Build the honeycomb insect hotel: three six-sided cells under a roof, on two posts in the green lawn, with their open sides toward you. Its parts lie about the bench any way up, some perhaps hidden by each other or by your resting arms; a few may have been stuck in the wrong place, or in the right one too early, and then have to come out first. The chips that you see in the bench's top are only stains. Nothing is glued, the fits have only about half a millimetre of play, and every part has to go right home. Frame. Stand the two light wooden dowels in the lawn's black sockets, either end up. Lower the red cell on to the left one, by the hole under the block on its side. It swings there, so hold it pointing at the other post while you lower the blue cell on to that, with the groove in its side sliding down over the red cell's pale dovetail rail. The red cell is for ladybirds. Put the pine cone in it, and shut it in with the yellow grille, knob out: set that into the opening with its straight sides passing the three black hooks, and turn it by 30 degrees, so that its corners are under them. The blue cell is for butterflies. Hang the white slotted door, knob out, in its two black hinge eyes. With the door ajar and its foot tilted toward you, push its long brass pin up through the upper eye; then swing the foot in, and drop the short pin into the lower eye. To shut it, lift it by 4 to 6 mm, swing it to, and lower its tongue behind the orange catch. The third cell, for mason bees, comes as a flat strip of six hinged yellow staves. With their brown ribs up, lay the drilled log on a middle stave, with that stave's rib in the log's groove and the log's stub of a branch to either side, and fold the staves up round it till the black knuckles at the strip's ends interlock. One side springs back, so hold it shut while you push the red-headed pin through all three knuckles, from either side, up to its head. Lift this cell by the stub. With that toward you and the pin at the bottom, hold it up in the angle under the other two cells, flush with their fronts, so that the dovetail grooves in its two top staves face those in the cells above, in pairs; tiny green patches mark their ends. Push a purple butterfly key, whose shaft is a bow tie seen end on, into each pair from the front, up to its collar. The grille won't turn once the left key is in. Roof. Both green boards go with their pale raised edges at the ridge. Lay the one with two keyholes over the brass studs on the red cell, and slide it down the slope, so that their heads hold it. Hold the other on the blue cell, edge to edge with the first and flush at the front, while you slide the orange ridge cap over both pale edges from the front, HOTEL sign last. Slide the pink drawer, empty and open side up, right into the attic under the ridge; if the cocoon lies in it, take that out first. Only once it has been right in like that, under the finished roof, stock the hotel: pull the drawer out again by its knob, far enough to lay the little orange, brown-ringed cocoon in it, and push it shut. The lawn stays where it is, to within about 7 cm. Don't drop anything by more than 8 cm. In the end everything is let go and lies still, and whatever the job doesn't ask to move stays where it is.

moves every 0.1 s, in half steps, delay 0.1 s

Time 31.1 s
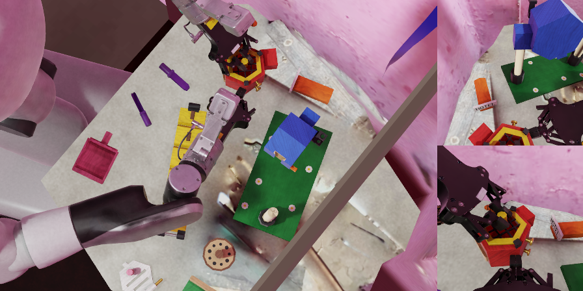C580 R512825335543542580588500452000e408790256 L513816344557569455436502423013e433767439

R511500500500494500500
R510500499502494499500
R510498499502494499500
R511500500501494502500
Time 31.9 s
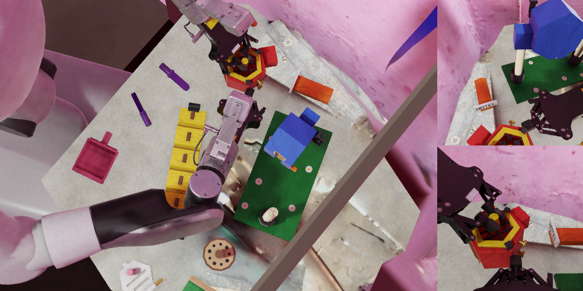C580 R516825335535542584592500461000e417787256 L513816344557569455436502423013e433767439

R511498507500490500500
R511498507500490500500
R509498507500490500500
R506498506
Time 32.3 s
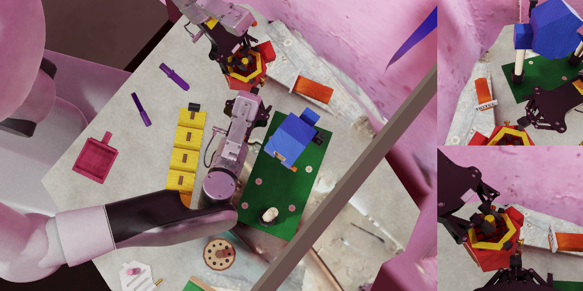C580 R518826335530542586595500467000e423785257 L513816344557569455436502423013e433767439

R502498506
R497498503
R497498503
R497498503
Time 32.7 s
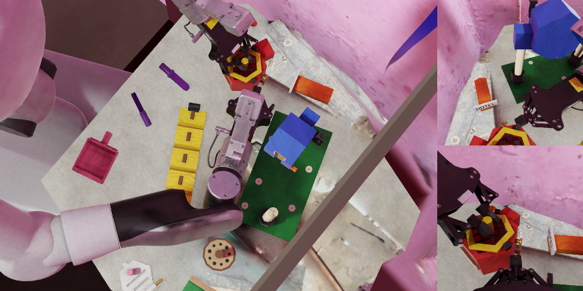C580 R519825336528542586595500469000e425783258 L513816344557569455436502423013e433767439

R497500503
R497500503
R497500503
hold
R498500505
R498500507
R498500507
R499500509
R499500509
R498500507
R498500507
R498500507e504496494
R498500507e504496494
R498500505
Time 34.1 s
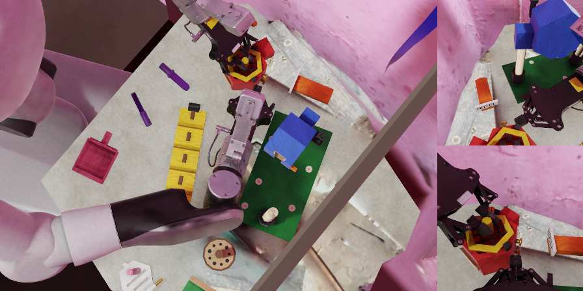C580 R519825336529542586595500468000e425783258 L514816345557569455436503423013e433767439

R498498505
R498500505
R498500505
R498500505
R500500506
R503500508
R503500508
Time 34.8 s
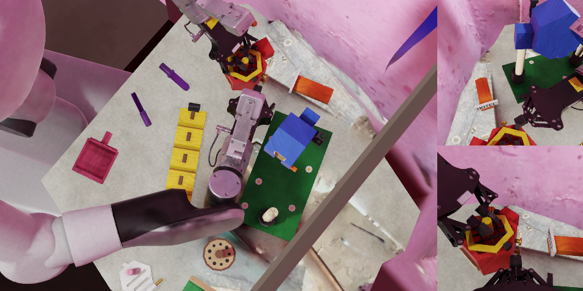C580 R520825336528542586595500469000e426783257 L514816345557569455436503423013e433767439

R503498508
R503498508
R503498508
R501498504
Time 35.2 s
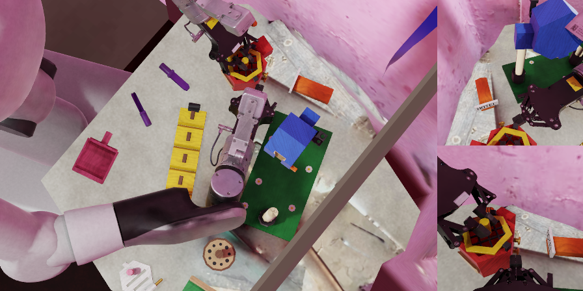C580 R520825337528543586595500469000e426782258 L514816345557569455436503423013e433767439

R498496501
R495492491e499494479
R493488486e495494474
R497494484
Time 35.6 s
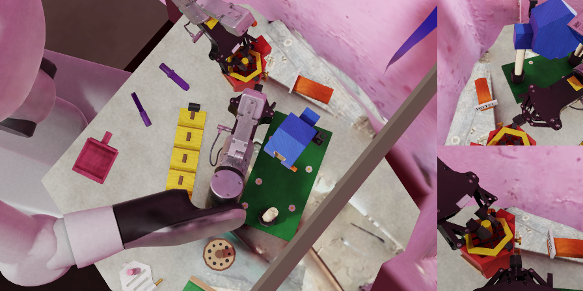C580 R519824336528542587595501469000e426782256 L513816344557569455436502423013e433767439

R500498483
R500498481
R500496481
R498496482
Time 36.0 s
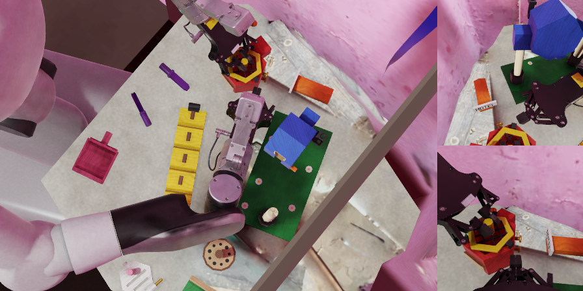C580 R519823334527542587595500470000e426781254 L513815344557569455436502423013e433767439

R498498482
R498500484
R500502487
R499502492
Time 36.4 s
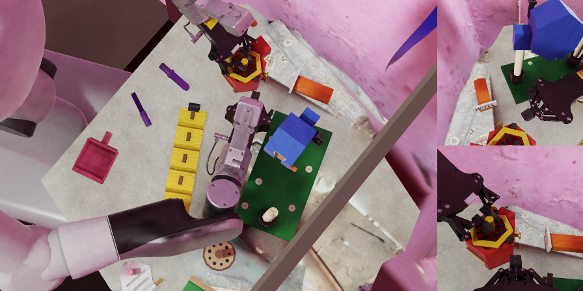C580 R518822332527542586595500470000e425782252 L513816344557569455436502423013e433767439

R501504496
R502504495
R502504495
R502502495
R502502495
R501502497
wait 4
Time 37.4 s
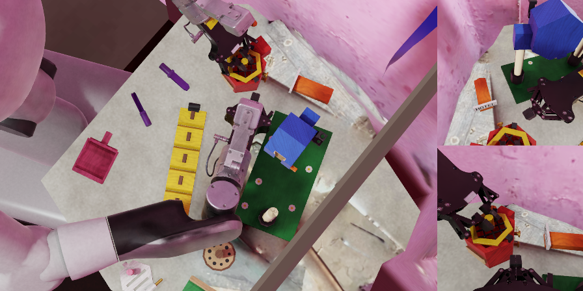C580 R518822331528542586595500469000e423782251 L513816344557569455436502423013e433767439

R486488478498512501500 L502498499
R471474455496522501500 L502494499
R462476448497522503500 L502490499
R464472451497520503500 L502486499
R464464451496520501500 L501482497
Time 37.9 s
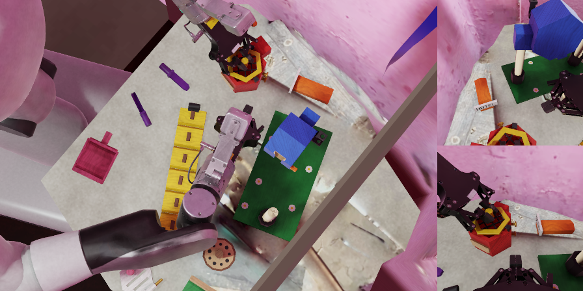C580 R514817323539545580590501456000e412784244 L513815344556569455436502423013e433767439

R467466456496518501500 L501484497
R471450455496516501500 L508466497499496496490
R476428449496514501500 L514448497497494492490
R481410447498510501500 L526422491490490484490
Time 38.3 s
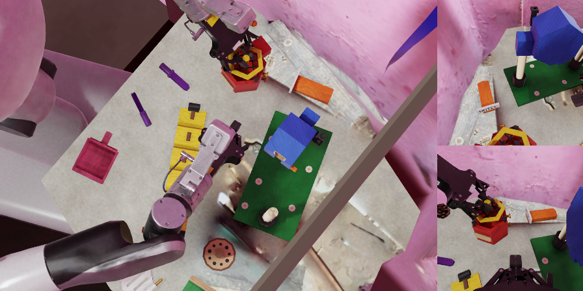C580 R508808313549548573583500444000e402784238 L514810344558569456438503422013e433768438

R486404450498508501500 L535408492486484479490
R502412451 L540398488484482478490
R516418450497500499500 L544394486483480476490
R534444454497498499500 L540406486486484478490
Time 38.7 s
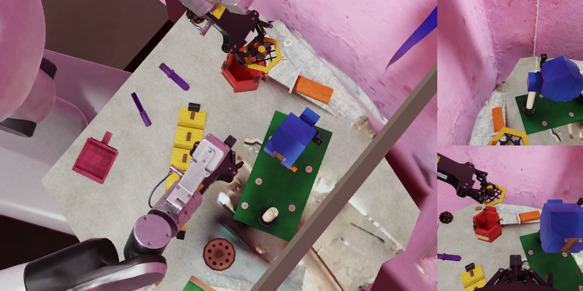C580 R506791302551550570580501440000e401780232 L522792343572556459448504414013e433772434

R549466459499494496500 L531422485490490483490
R552478462499494498500 L529428487492492484490
R534484475 L517454490494496489490
R537486478500496500500 L517456490495498491490
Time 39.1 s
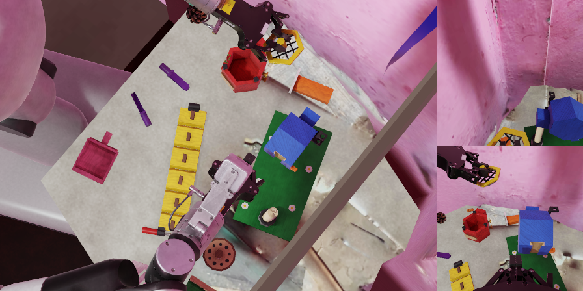C580 R514784294550550571582500442000e409774228 L529777342582544462456504410013e436778428

R550490474500490500500 L526442489493494487490e533504480
R566484464499492498500 L531428487493492486490
R541486479 L517456490497498491490
R534492488500496500500 L517456490495498491490
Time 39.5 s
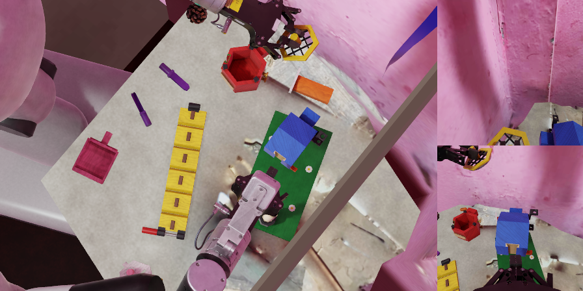C580 R524783288546550573584500446000e418769228 L533767340586536464460504408013e442779423

R538498488500492500500 L526444491493494487490
R548496485502494499500 L531430487493492486490
R529494492 L517456490497496491490
R517504507 L517456490497498491490e531492487
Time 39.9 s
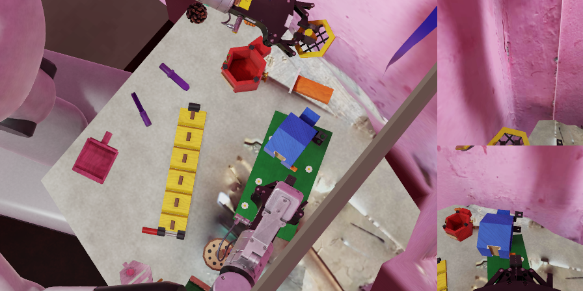C580 R531783285544550575586501449000e425766229 L538756338590528467464504407013e448780418

R516514515e518486502 L526444491493494487490e540490481
R517516517500496500500e518486502 L530434489493492486490
R511510507 L517456490497496491490
R508508512 L514464491497498492490
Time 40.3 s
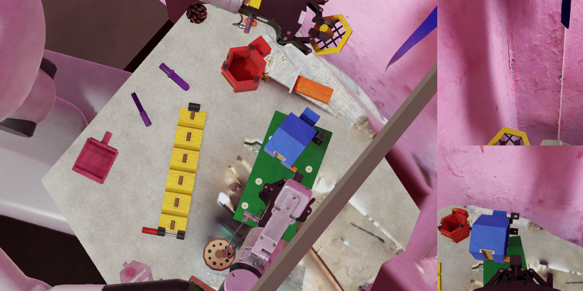C580 R534786286543550575586501450000e427764230 L543746336593519470468503405013e454779414

R507510514 L515466495497498492490
R507510514 L515468495497498492490
R506508511 L511472494498498494490
R503506509 L509478495497498497490
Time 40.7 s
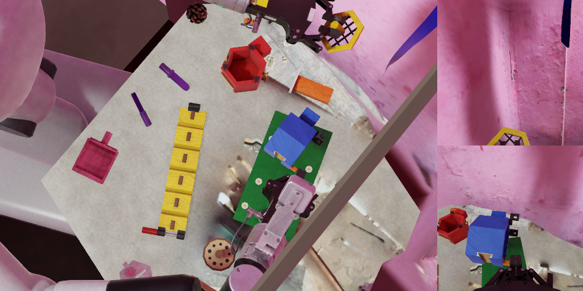C580 R535788288543550575587501450000e429764232 L546740335595514471470503405013e458778411

R503504509 L507482495497498497490
R503504509e502492495 L507484495e513490500
R503504508e502490495 L505486496499498496490e513490502
R503504501 L506484500
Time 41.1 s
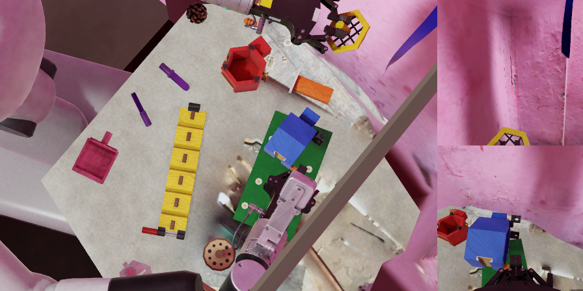C580 R536789290543550576587501450000e429764232 L547737334595512472472502404013e460777409

R504502505 L506488498499498496490
R502500506 L504490499
R502498506 L501496497
hold
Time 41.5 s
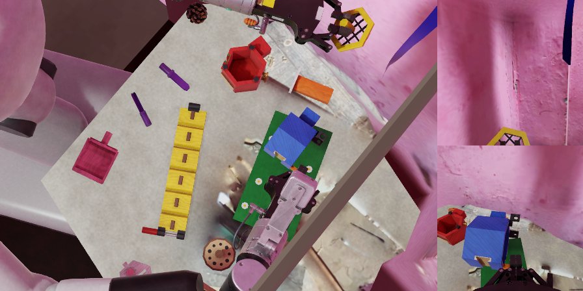C580 R536790290543550575587501450000e430764232 L548735334596510473473502404013e462777408

hold
hold
hold
hold
hold
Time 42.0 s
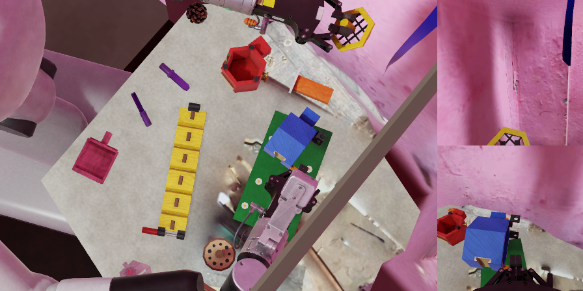C580 R537790290543550575587501450000e430764232 L548734334596510473473502404013e462777408

hold
R494498506
R488496513498500501500
R485500512
R486502507
R483504506502502499500
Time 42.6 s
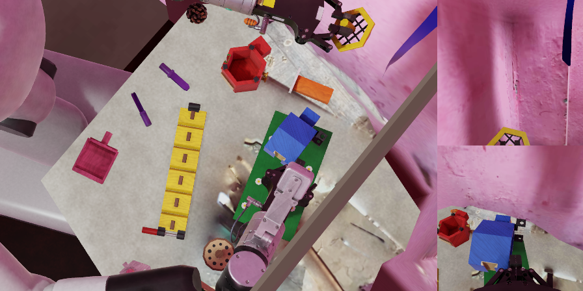C580 R535789293543551575587500451000e428764232 L548734334596510473473502404013e462777408

R480504509504504499500
R474506511506504498500
R469506515506504498500
R468506518506506498500
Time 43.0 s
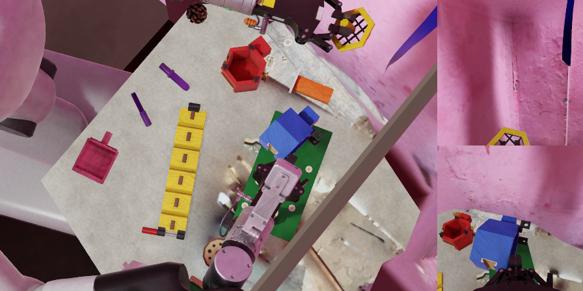C580 R531788295545548575586500448000e424768231 L548734334596510473473502404013e462777408

R468506522507508495500
R467506527507508495500
R468508528508506497500
R473506531508506497500
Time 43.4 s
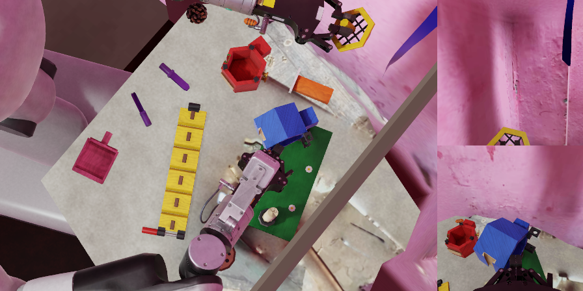C580 R526789300551542575583499444000e416773231 L548734334596510473473502404013e462777408

R475506532508508497500
R477504536508506497500
R480504539508506497500
R486504539509506495500
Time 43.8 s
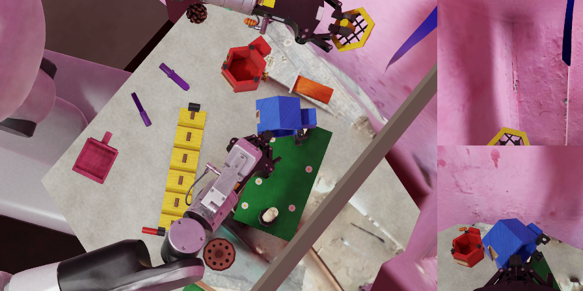C580 R522789307557537573579499439000e410778233 L548734334596510473473502404013e462777408

R487504541509506495500
R491504539507508495500
R495502540507506495500
R498504541507506495500
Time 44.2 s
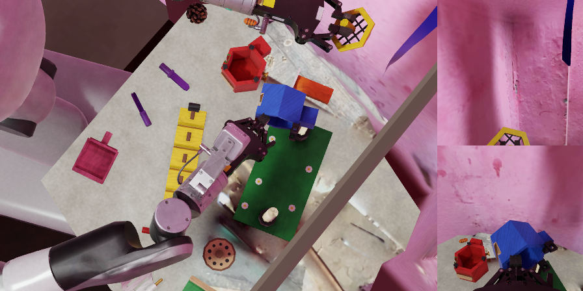C580 R521789314562531572576499435000e407783238 L548734334596510473473502404013e462777408

R501504538505506496500
R502502535506504498500
R504502530505504496500
R506504523505504496500
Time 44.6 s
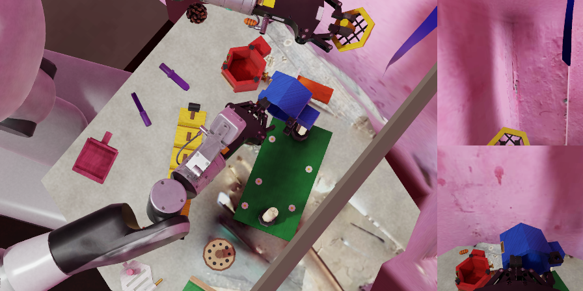C580 R522789321566526570573499432000e406786243 L548734334596510473473502404013e462777408

R505504520504504499500
R505504515502504499500
R503504516502502499500
R504504511502502499500
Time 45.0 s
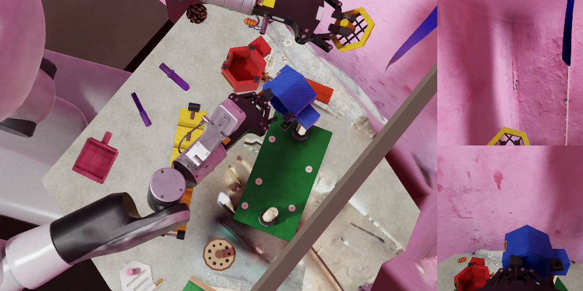C580 R523789325569523569571499430000e406788247 L548734334596510473473502404013e462777408

R503504508
R496502499
R491502493
R481500481499500498500
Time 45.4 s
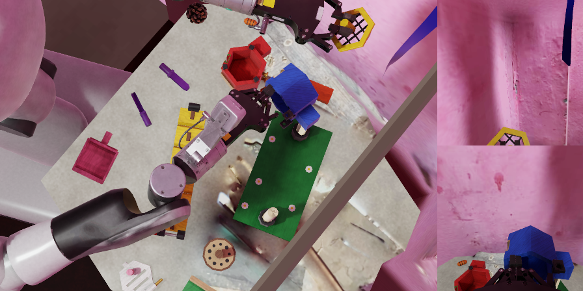C580 R523789326569522569571499429000e406788247 L548734334596510473473502404013e462777408

R473498471499500496500
R480506480493498486514
R492516488485496476507
R496526495481496471506
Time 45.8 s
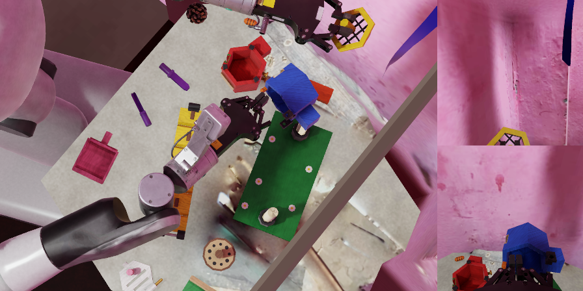C580 R520788322571518569571490430004e402788244 L548734334596510473473502404013e462777408

R498526494480496469500
R499528496481494471505
R500526494481494471505
R502522493482496468507
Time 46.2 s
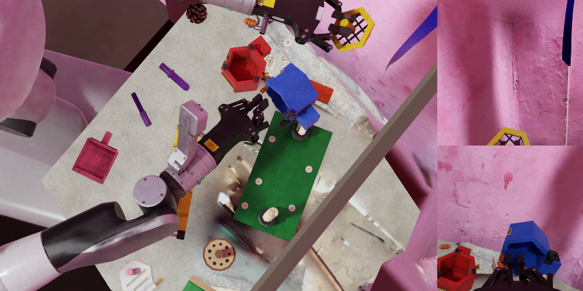C580 R520792321571510569568464436009e401787242 L548734334596510473473502404013e462777408

R502522495482496468500
R502524495481496471506
R502522495480496469505
R502522495480496469507
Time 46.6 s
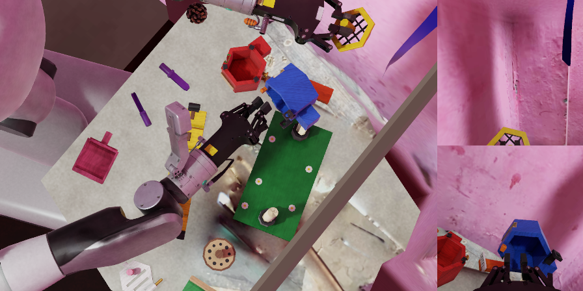C580 R520796321571502571558440444016e402786241 L548734334596510473473502404013e462777408

R502522495483496470505
R503512497490498483500
R503512497490498484505
R501510497488496477500
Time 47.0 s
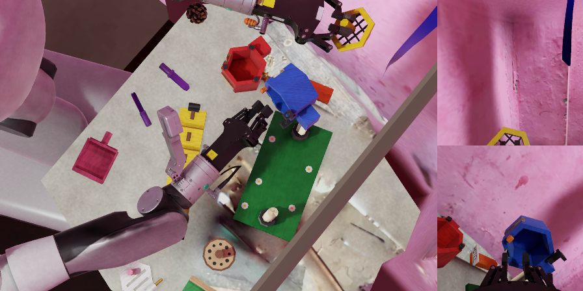C580 R521799320569497573546425453022e404786241 L548734334596510473473502404013e462777408

R502514499489498481500e507504513
R504512499489498481505e508504512
R503512497488498477500
R502514495489498481500
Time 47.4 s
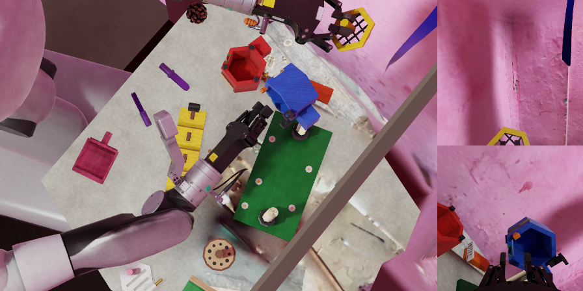C580 R521801320566492575534414461027e406786243 L548734334596510473473502404013e462777408

R502506499495498491500
hold
hold
hold
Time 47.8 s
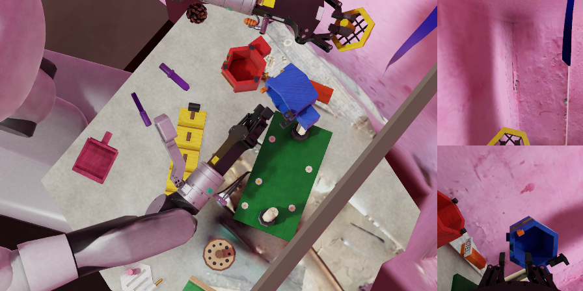C580 R521802319565491575529411464029e407786244 L548734334596510473473502404013e462777408

hold
R508502512
R514502522499498503500
R514500522
R514498516
R514500514
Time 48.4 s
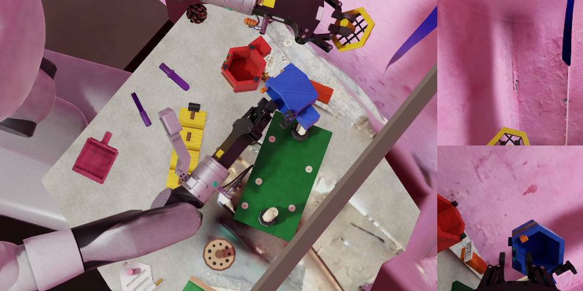C580 R523802323564492576530411465029e410786246 L548734334596510473473502404013e462777408

R511498513
R507500508
R507500508
R510500509
